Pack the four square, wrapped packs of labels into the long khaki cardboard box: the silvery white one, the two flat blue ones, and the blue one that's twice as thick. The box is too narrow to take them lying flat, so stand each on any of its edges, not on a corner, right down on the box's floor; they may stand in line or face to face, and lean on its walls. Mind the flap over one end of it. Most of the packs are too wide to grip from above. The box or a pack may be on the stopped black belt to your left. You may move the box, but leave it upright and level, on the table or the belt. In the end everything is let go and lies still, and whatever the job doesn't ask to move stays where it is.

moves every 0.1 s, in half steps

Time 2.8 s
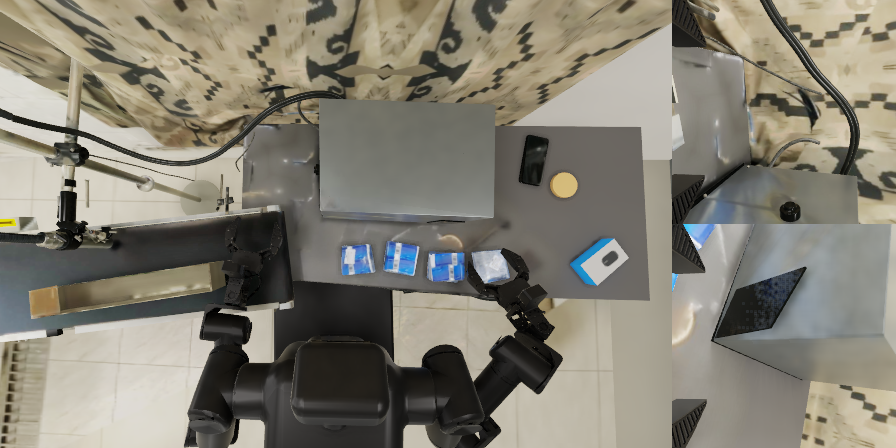C587 R612735243471558576594502534108e577709127 L444737274516527595599500483108e421712127

R490504500496500501500
R480508503490500500500
R451516510482496500500e540480497
R426524518478492501500e557478505
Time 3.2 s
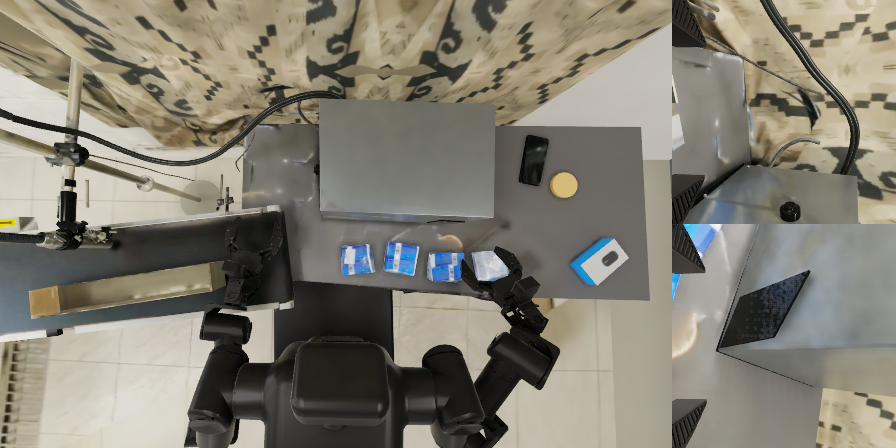C587 R606738245471565570594506534108e582708127 L444737274516527595599500483108e421712127

R396534523478486503500
R381538528480482503500
R372536533486478501491
R372534533490478502491
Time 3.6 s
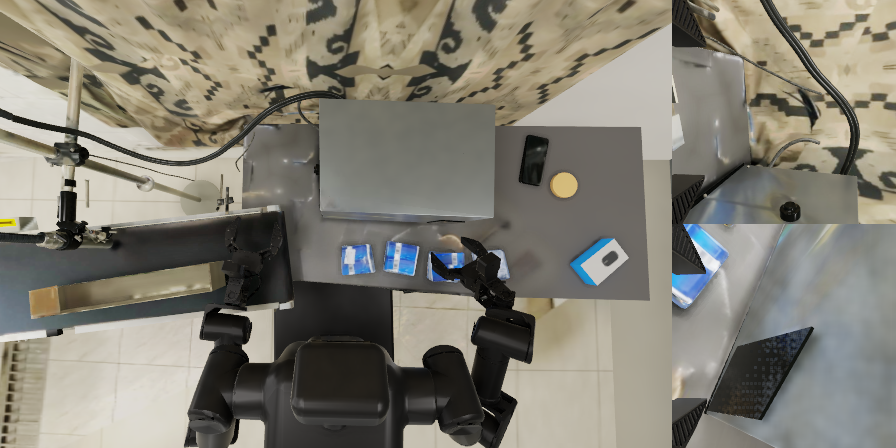C587 R583747250462573557589512543105e591708134 L444737274516527595599500483108e421712127

R369534527497476503485
R368532523502474501488
R370530508506472501483
R374526499510470500487e517490504
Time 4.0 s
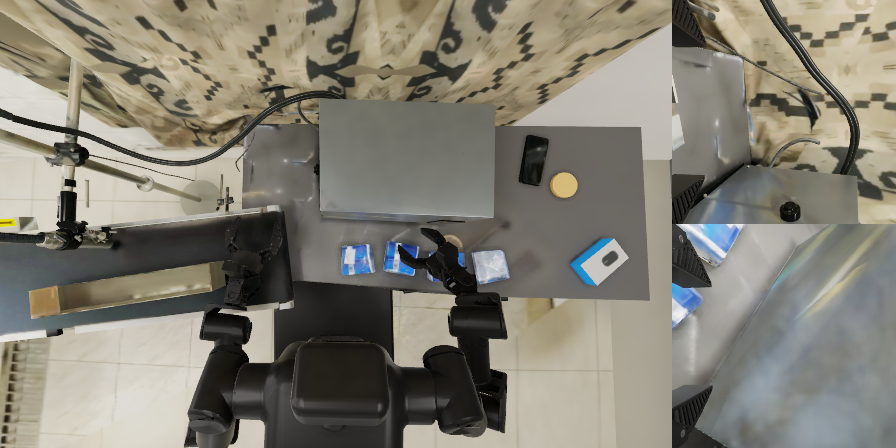C587 R558753255453572552580510559087e593710138 L444737274516527595599500483108e421712127

R403526482513480495492e511476477
R429524470515488492500
R456522471509496494500
R479518482503502495500
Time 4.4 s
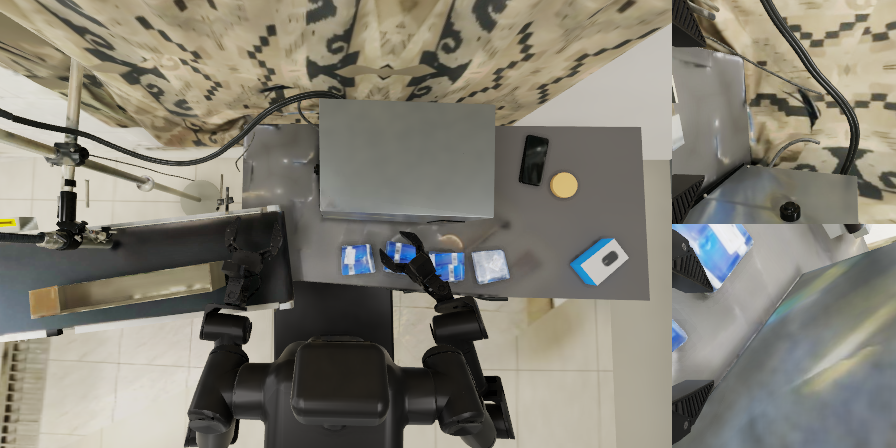C587 R546757251454570555577500564082e594706133 L444737274516527595599500483108e421712127

R492508494
R493500498
hold
hold
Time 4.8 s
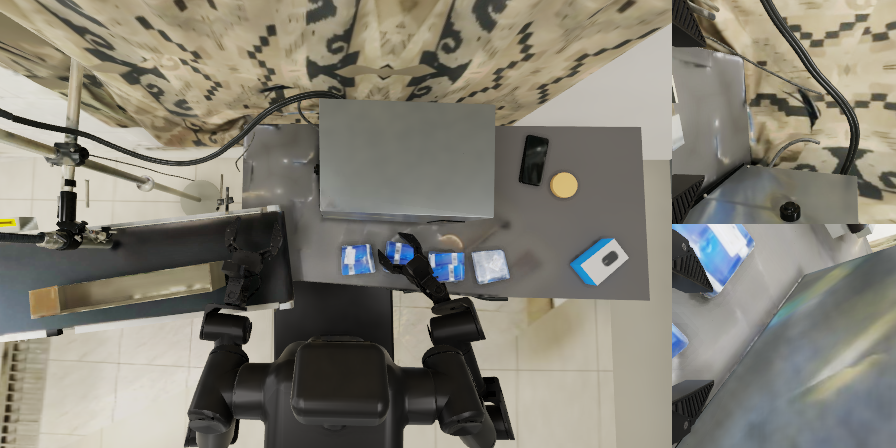C587 R545758251454570555577500564082e594706132 L444737274516527595599500483108e421712127

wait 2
R499512502502502501500
R499524504
R499546502503502503500
R496556509505502505500
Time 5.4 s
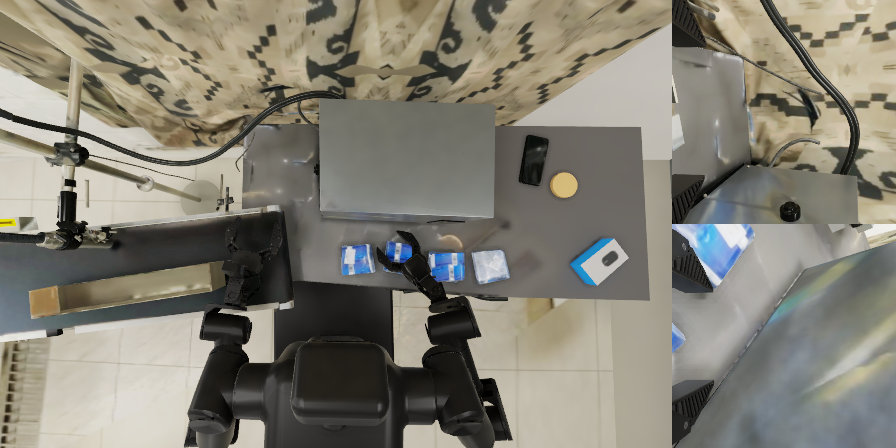C587 R544763252454567559578499563082e592706131 L444737274516527595599500483108e421712127

R496552501501502504495
R498534500500502502495
R504514489500504502500
R510504475500506502500
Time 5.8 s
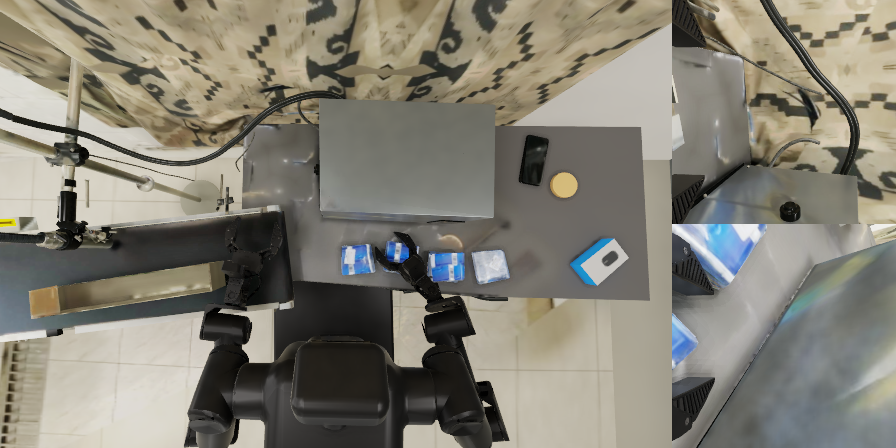C587 R545769251454565560579500561078e590705129 L444737274516527595599500483108e421712127

R519502450500510500500
R525502432500512498500
R524506418496514501500
R523508416496514501500
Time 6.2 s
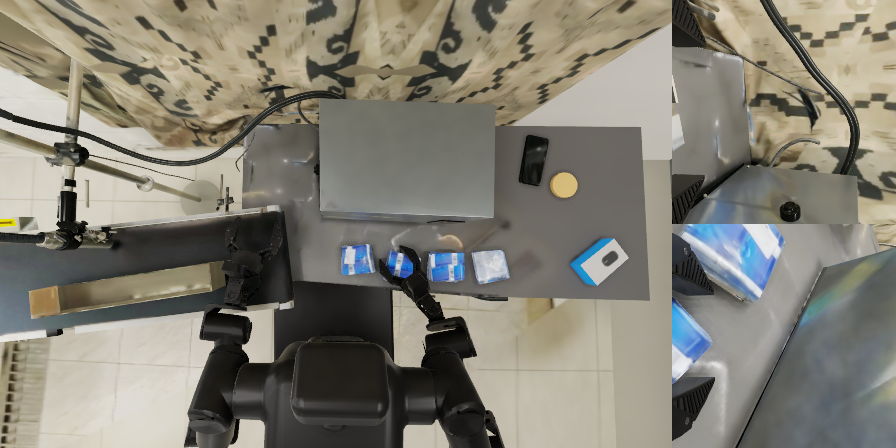C587 R549768239459564565584499554077e585693117 L444737274516527595599500483108e421712127

R520508419498514499500e494416450
R518508420496514499500e505416460
R507510435494508501500
R503510454496506501500
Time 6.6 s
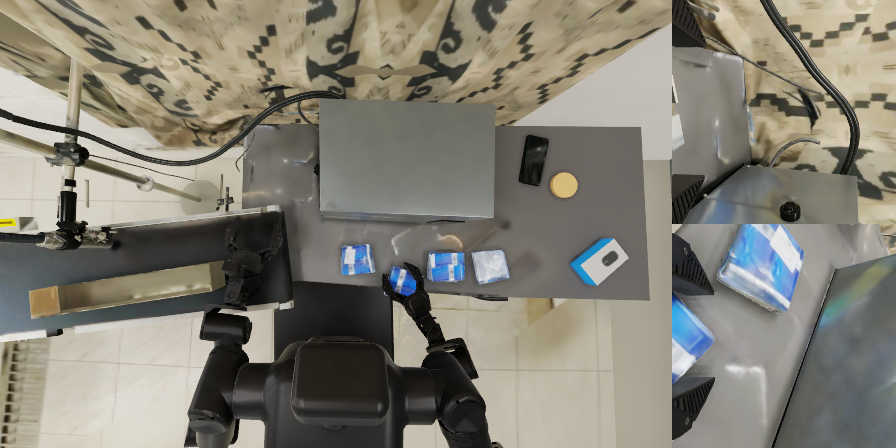C587 R552768227465565568589499547077e585679109 L444737274516527595599500483108e421712127

R503492477e519466495
R501476487e531464501
R497458495499496504500
R500452498500494508500
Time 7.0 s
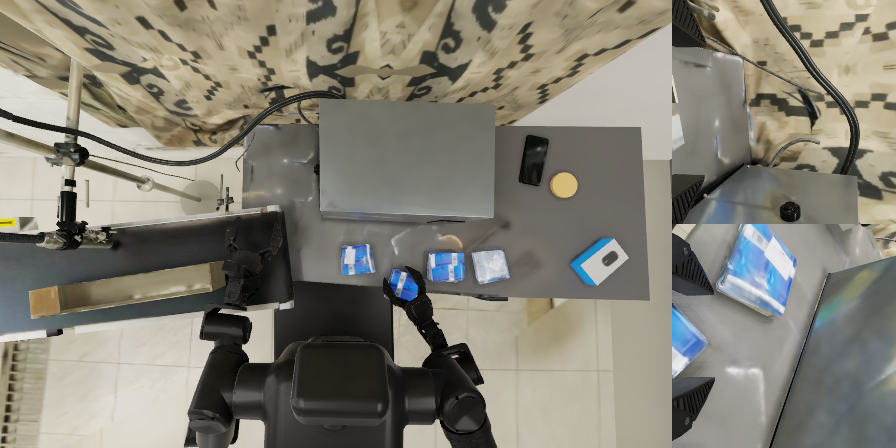C587 R551762225463564567589502546077e588673109 L444737274516527595599500483108e421712127

R501450496502490524500
R499450494501486539500e536474512
R517458484494490545491e536478514
R520454479490494552491
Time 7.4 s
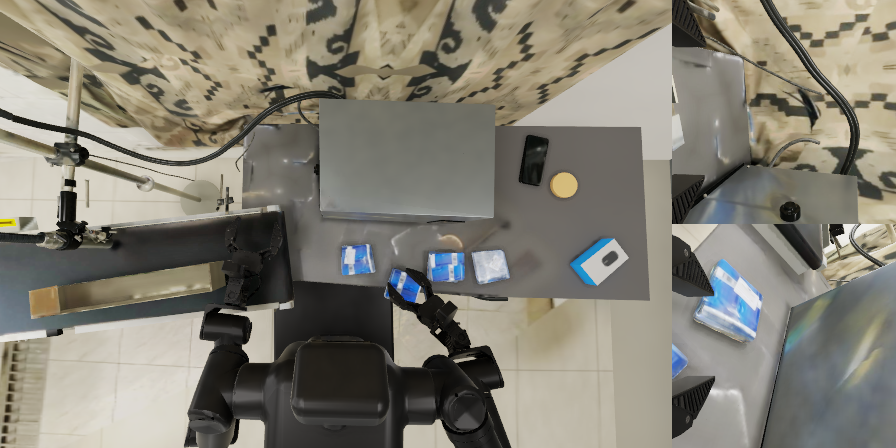C587 R550751222439550562579531553073e593668110 L444737274516527595599500483108e421712127

R533466467486500553487
R542478459483504551492
R554498450479506548490
R558510443477506549493
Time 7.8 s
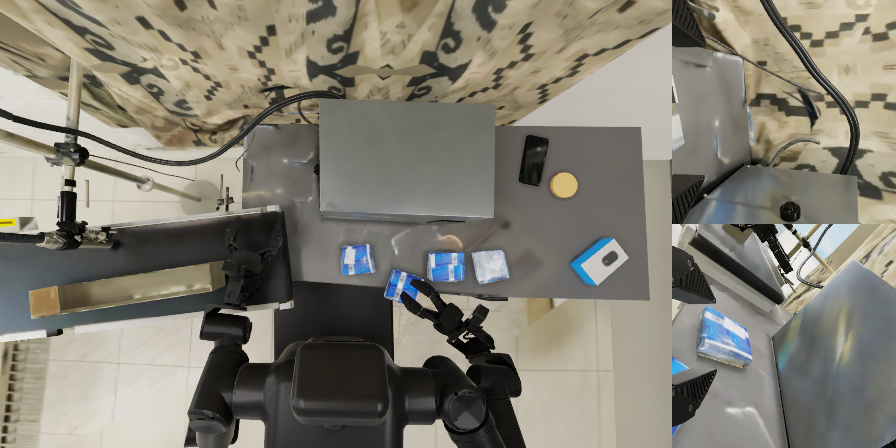C587 R558746213424529559560566545061e597666112 L444737274516527595599500483108e421712127

R565528435475508549490
R570540432472510548493
R572554431470510548495
R572566431470508548500
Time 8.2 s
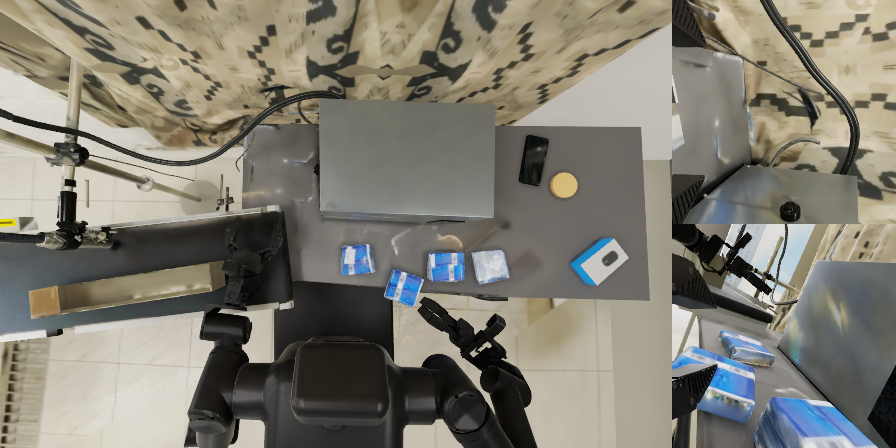C587 R572754198420511559532591526054e603671118 L444737274516527595599500483108e421712127

R559576445469506544500
R544580459469506540500e521580553
R510560489475504533500e510568543
R482544519479502525500
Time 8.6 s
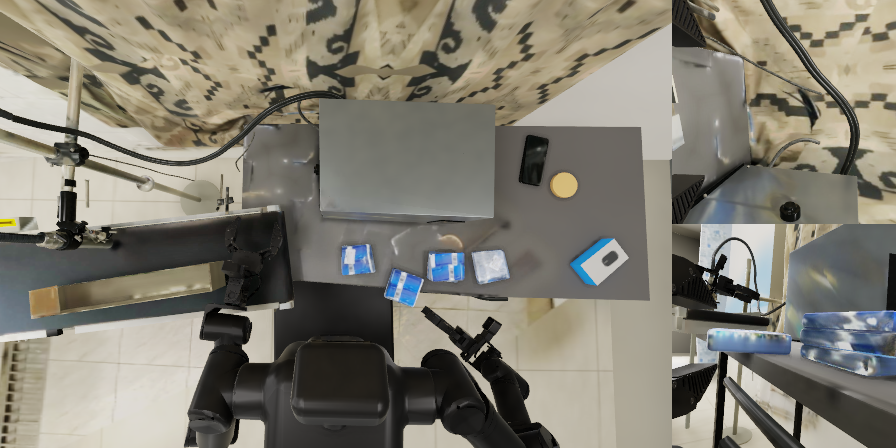C587 R577767191421502561505600504053e607684126 L444737274516527595599500483108e421712127

R473520525489498515500
R478508522495498505500
R489500513
R498498507
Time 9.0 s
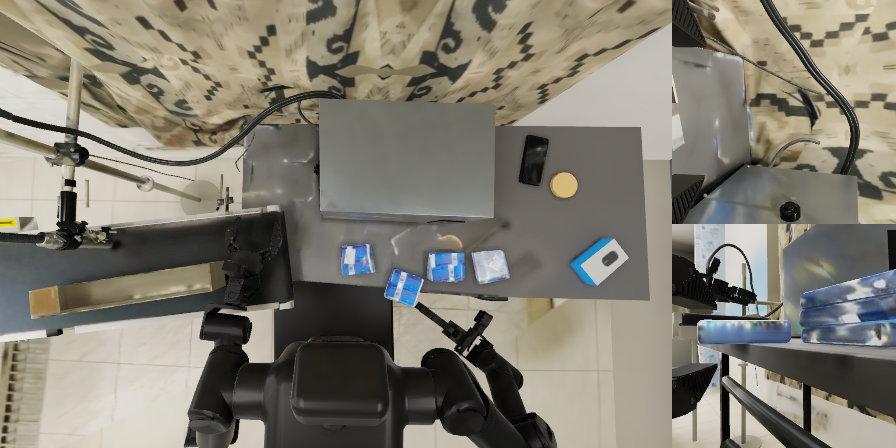C587 R574769194420501560501600500053e608688129 L444737274516527595599500483108e421712127

hold
hold
R490500509
R479500517
R467496524500502502494
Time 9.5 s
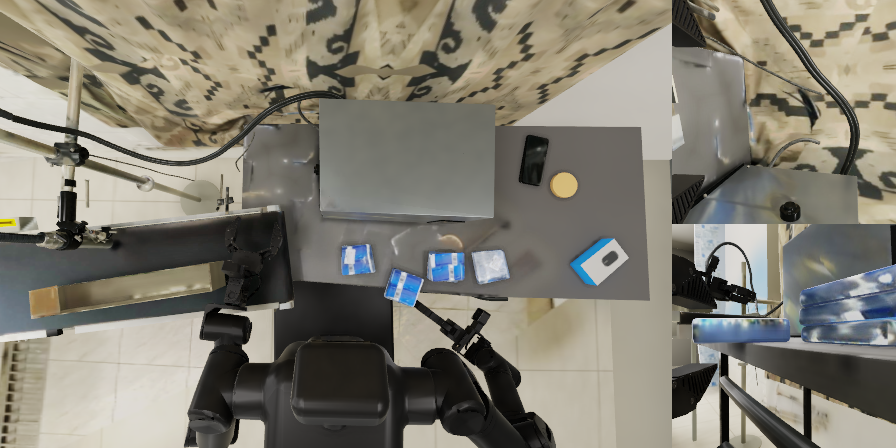C587 R571770197420501560501600500052e607688129 L444737274516527595599500483108e421712127

R462496530500502502494
R467496524500500502493
R474496521
R486498511500500500460
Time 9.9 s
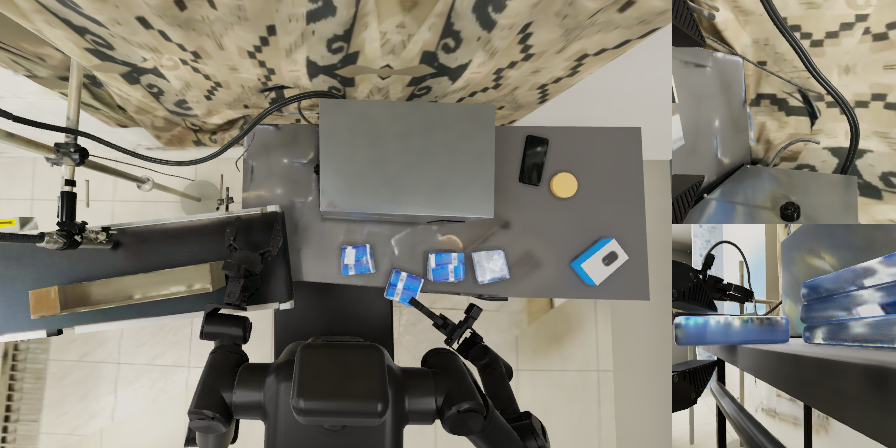C587 R565769201420501560501600500041e606689128 L444737274516527595599500483108e421712127

R497498505502500500460
R500498500502500500465
R502502500500502500479
R502500500500502500479
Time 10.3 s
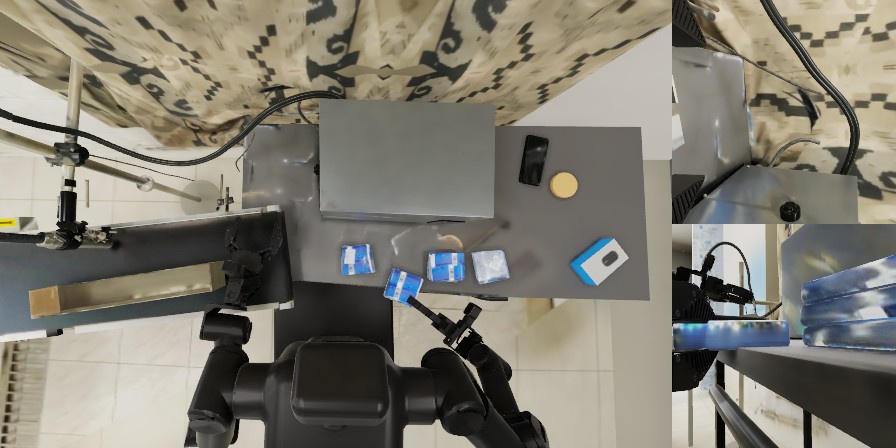C587 R564769201420500561500600500021e606689128 L444737274516527595599500483108e421712127

R502500500500500500479
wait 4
R500482500 L512496489501502498500
R500464500 L522492478
R473436517504502501490 L545488456501504485489e475460471
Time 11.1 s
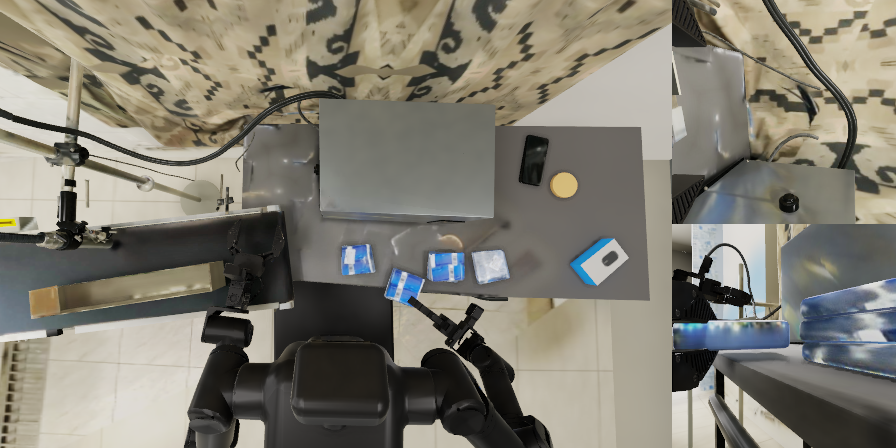C587 R564764202421500561501600500021e606686126 L447736271518525595598497482107e422709124

R446418533507504502490 L563482438500506475489e468446462
R416416551508504506490 L578486420495510462473
R397426561506504509490 L582482413492510448478
R387430568507506511490e448526473 L571484417490510443471e485438464
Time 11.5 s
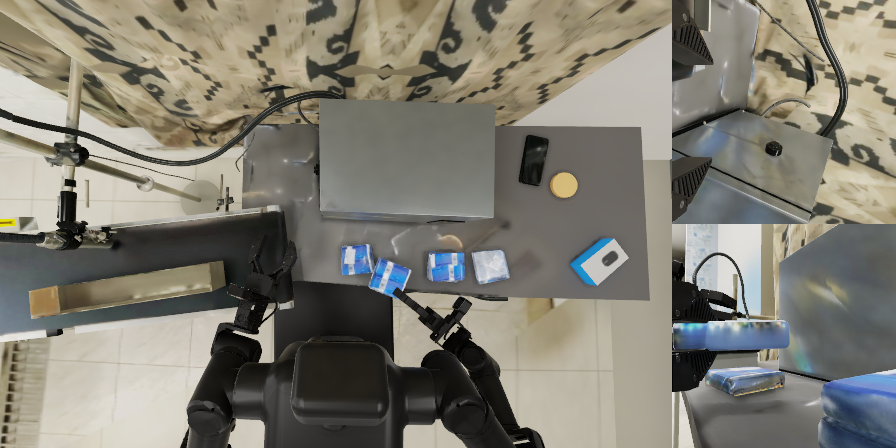C587 R546750213423496563498600503021e601683120 L462731255531519593591467477081e420698116

R385434571507506511490e439538478 L562484424488510441480e470444478
R386432573507508511490 L556490431487510444475
R386432573505510511490 L549486439487508444483
R388430572505512513490 L541486447485508444489e480470493
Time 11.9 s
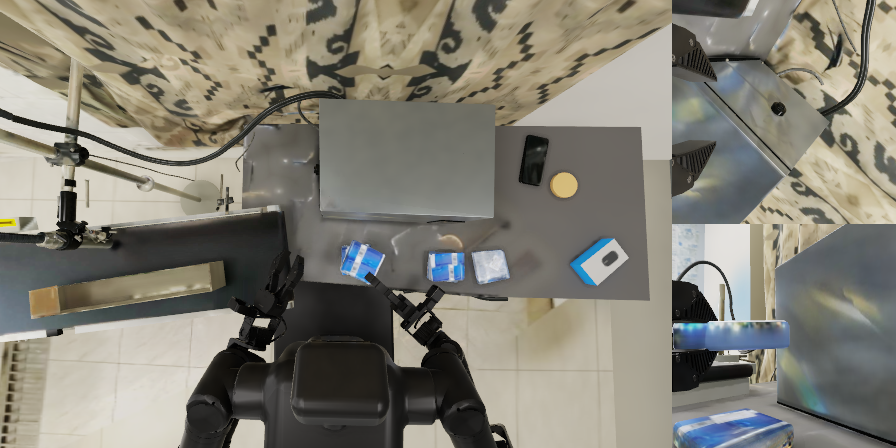C587 R523739227427491568493600505021e588692117 L472726242544511589567429476055e417689112

R388428572506512515490 L534486455485506444500e473476500
R402434562505512513490 L533486465485506446500
R416438555505512511490e460538514 L531488474483506445500
R445456538504508509490e494524516 L526490490483506453500
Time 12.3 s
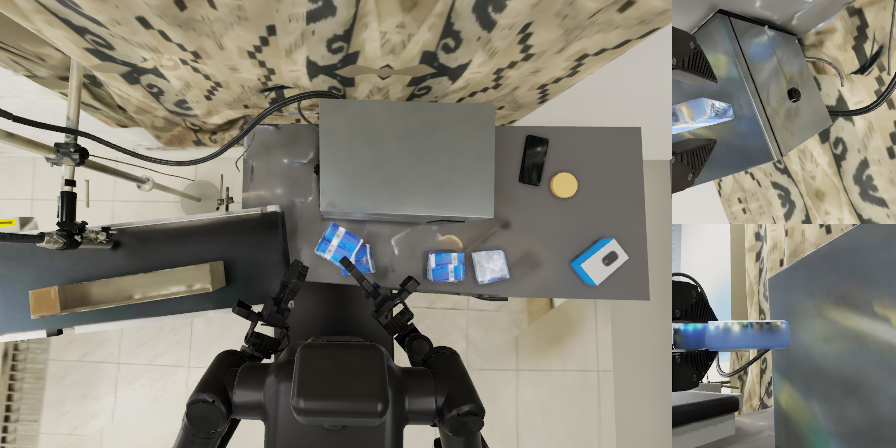C587 R504729239434485573486599508021e577700118 L478723236550502587532406484053e413687113

R461466518504502507490 L523492503485506462500
R483486508 L517490510490504476500
R495490505e526502512 L513494511495502487500
R501494504e529502511 L508496506499502494500
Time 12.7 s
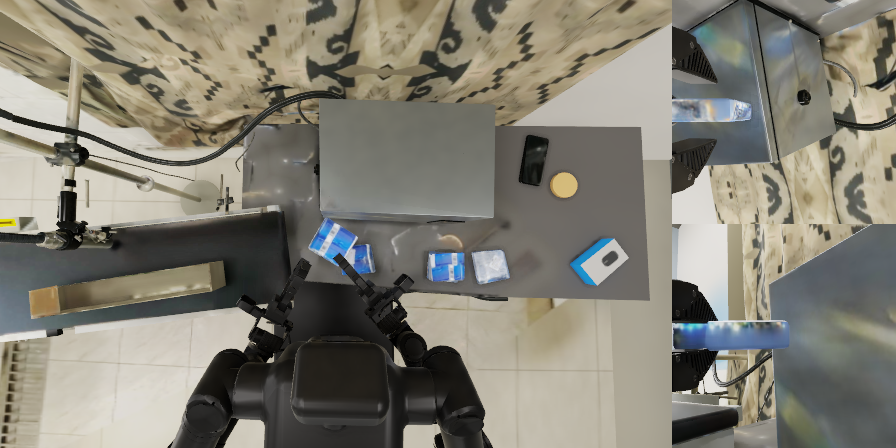C587 R501726241435483574485598509021e578702120 L481722238552500586516402490053e411689114

R496496499
R500496500
R500496502
R500496502
R500496502
R500496502
R500496502
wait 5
L507500513
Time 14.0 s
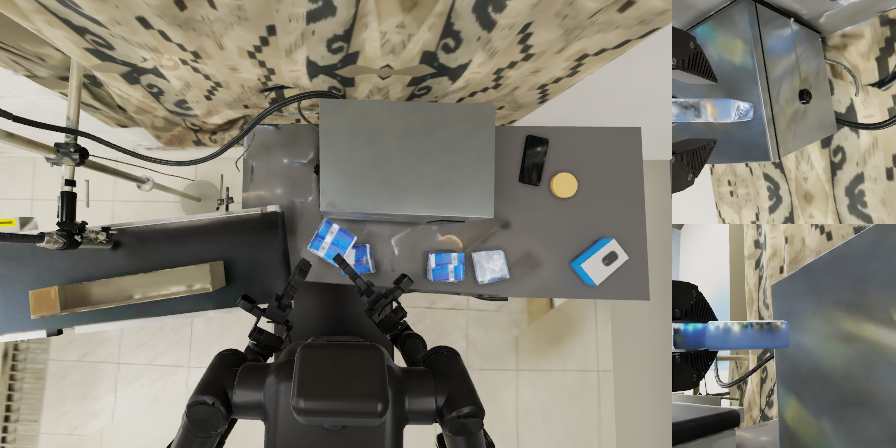C587 R501726241435483574484598509021e579702121 L481722238552500585516402490053e412691115

L514500525
L524500540500498498494
L530500546500498498494
L526498539502500500493
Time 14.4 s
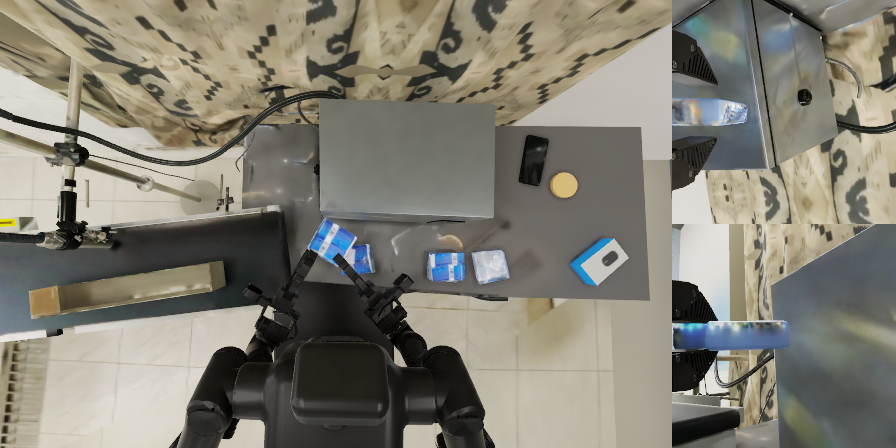C587 R501726241435483574484598509021e579702121 L486723246552500586516402491048e416699118

L520498530
L512500516500500500460
L505498505500500500460
L502500500500500500464e487502507
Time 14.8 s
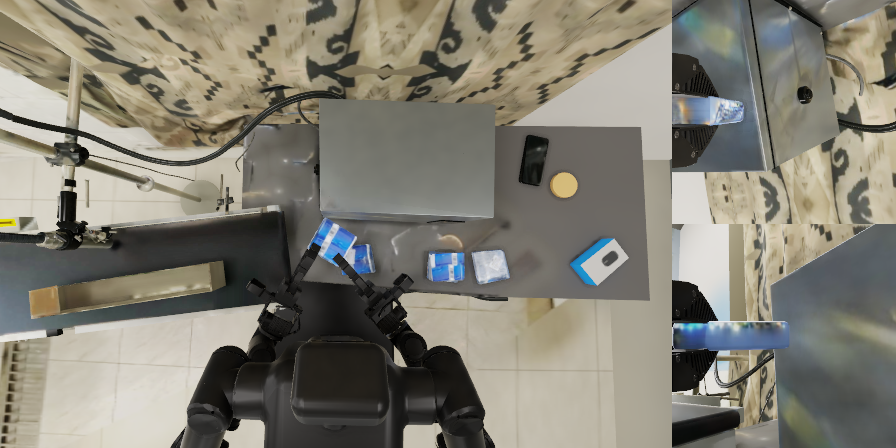C587 R501726241435483574484598509021e579702121 L487722249552500586516402491021e417703120

L501500498500500500478e487502507
L501500498500500500479
L502500500500500498479
hold
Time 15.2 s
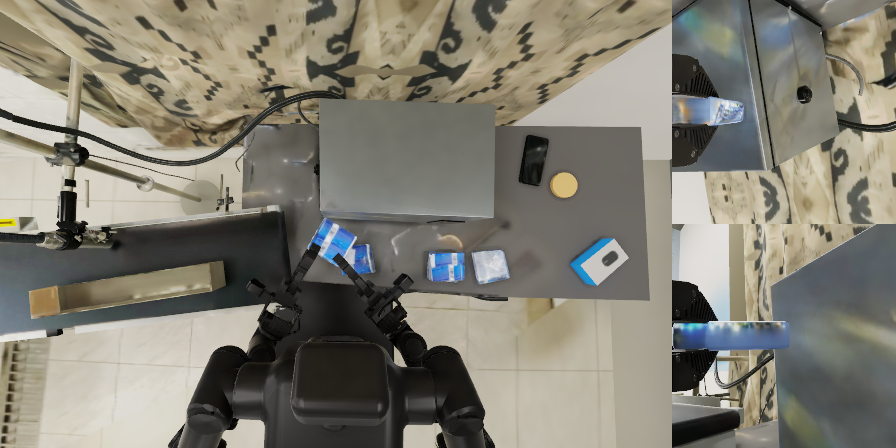C587 R501726241435483574484598509021e579702121 L487722249552500586516402491021e416703121

R500502500500500500530
R500500500500500500530
R500500498500500500526
R500502498500500500511e525498509
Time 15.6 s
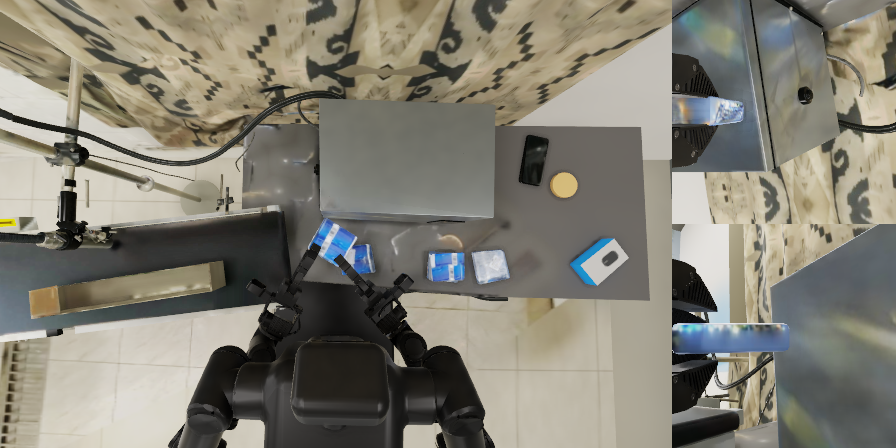C587 R501725241435482574484598510048e580702121 L488722249552500586515402491021e416703121

R511506487e536488506
R518510473
R540518451
R558522435
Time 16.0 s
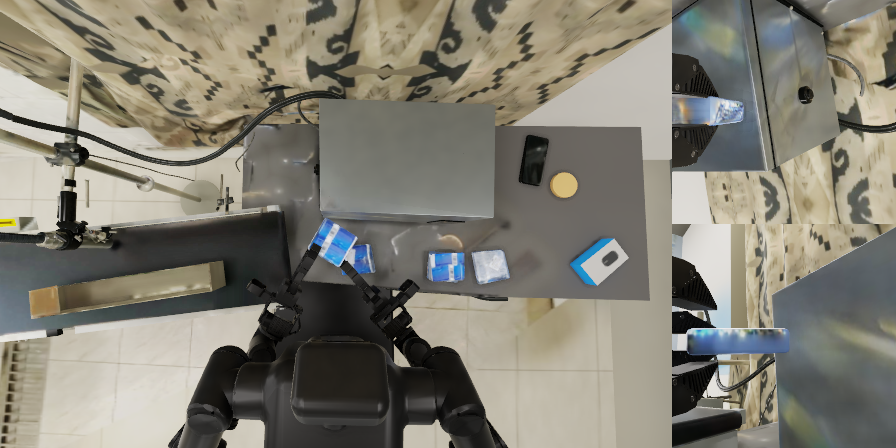C587 R506726236435481574483598511050e586698120 L488722249552500586515402491021e416703121

R586522447 L489498496503502503490e473492506
R610518470495500497500 L476494493506506507490e457484510
R624514477 L448486488510512518490
R630514475 L424478481516516525490
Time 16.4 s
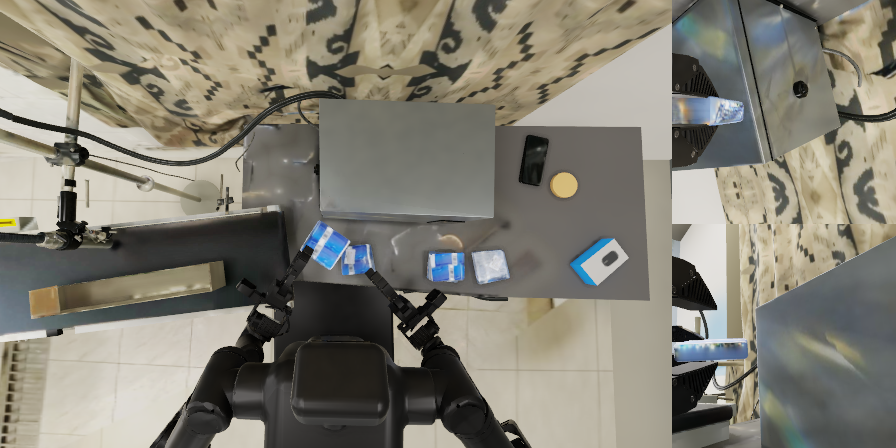C587 R527727229436480574482598511050e599684119 L482721247556499583520403486021e407699123

R632516477497498495500 L410468476517520529490
R632514477497498495500e542442513 L403466474514522534490
R634514476e534452512 L410464474512520534490
R637514480 L416468475510518533490
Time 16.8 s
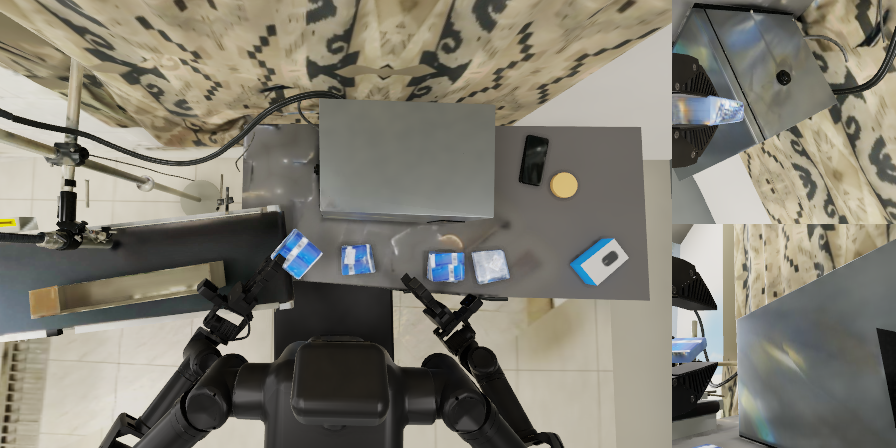C587 R557728224435481574483598510050e609672123 L462713242568504573538412470022e386672127

R617512482 L417466472507520531490
R599510485 L413466473508520533490
R568508490 L403462474507522537490
R542508494 L393462472506522542490
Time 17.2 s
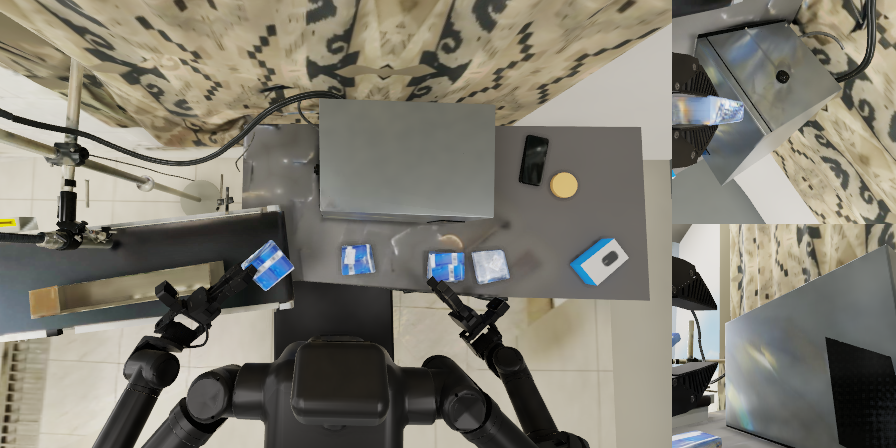C587 R575729221435482574484598510050e614667127 L443705235577516562550424458022e387649125

R519504495 L380460471505524546490
R508504498 L372456471503524549490
L366456472504524550490
L366460472504526550490
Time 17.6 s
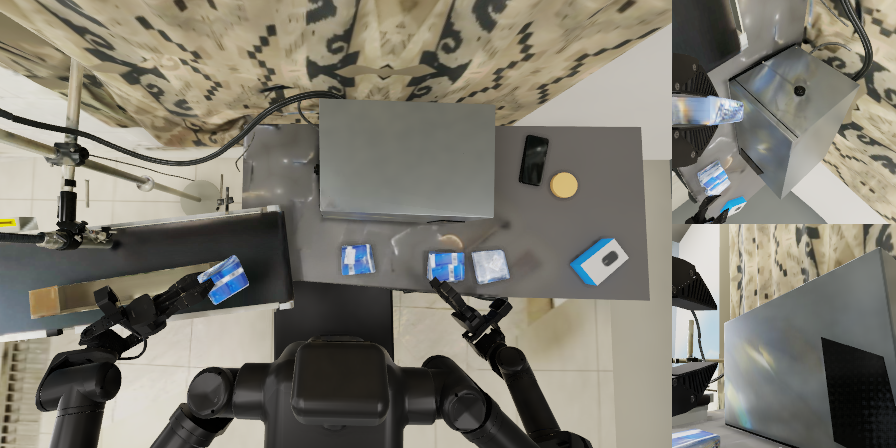C587 R576729221435483574484598509050e615667127 L418696227578541547562445445022e391635125

L364462475501526549490e495476515
L363462477501524549490e489484521
L361464480503524549490
L360470480501526549490
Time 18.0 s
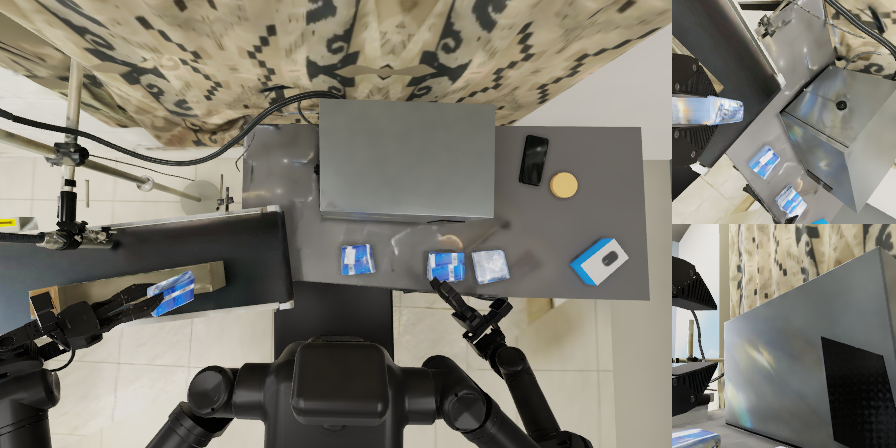C587 R576729221435483574484598509050e615667128 L391689221567567532565468431022e389631130

L358476482499528549490
L359480484499528549490
L359488484499530549490
L359494486499532548490
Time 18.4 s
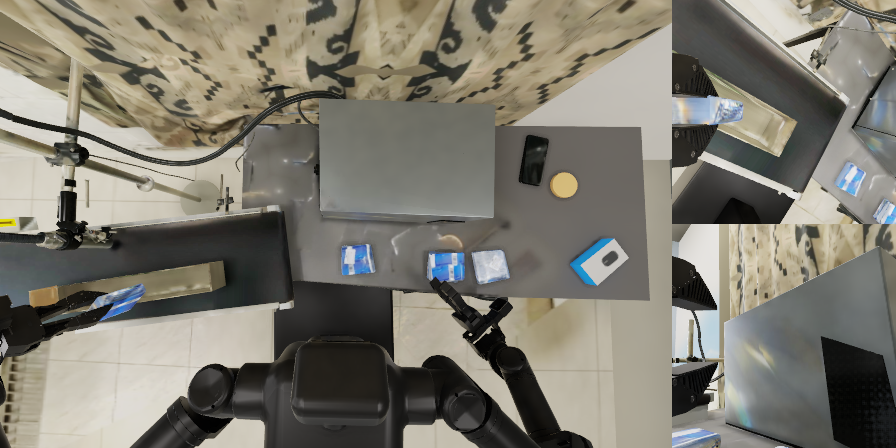C587 R577729221435483574485598509050e615667128 L361687216545588517554488417022e382630139

L366504489499532548490
L370510490499534548490e472498554
L388518494496536542490e476492555
L398528494493534541490
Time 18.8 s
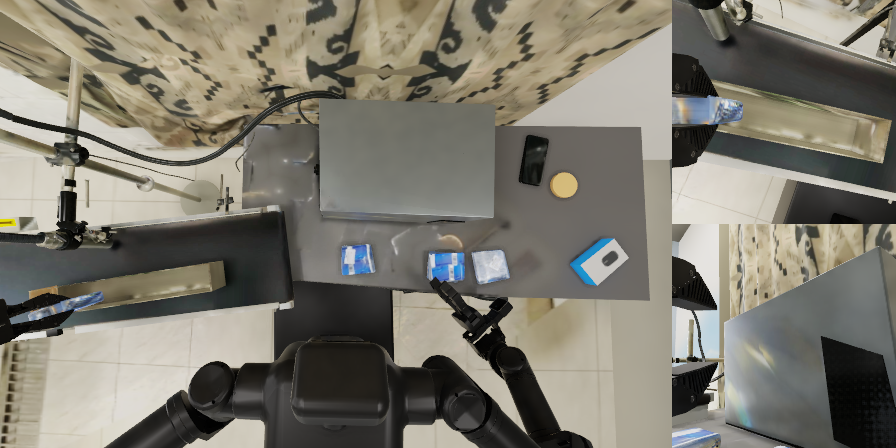C587 R577729221435483574485598509050e615667128 L336691213516599506531500405022e376631149

L430530500493532532490
L455526502493528524490
L479518505495520515490e499482521
L491510504498512509490e506474515
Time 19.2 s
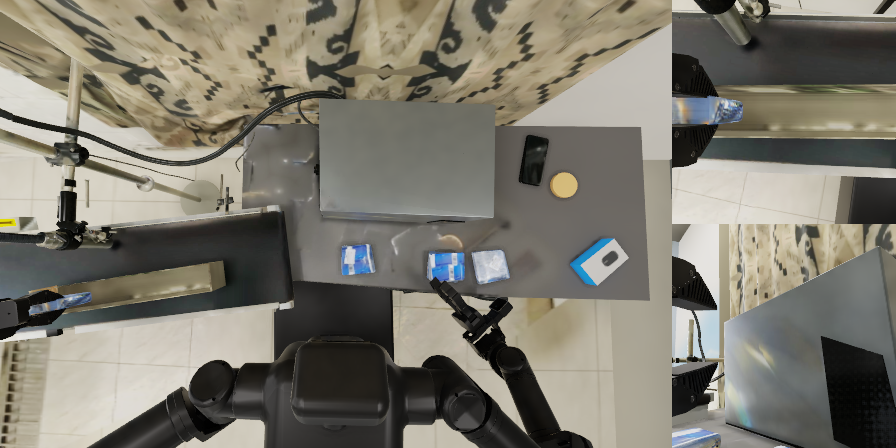C587 R577729221435483574485598509050e615667128 L328696213501600500513500401022e374631154

L495504497497506505490
hold
hold
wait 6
L499504504500496500490
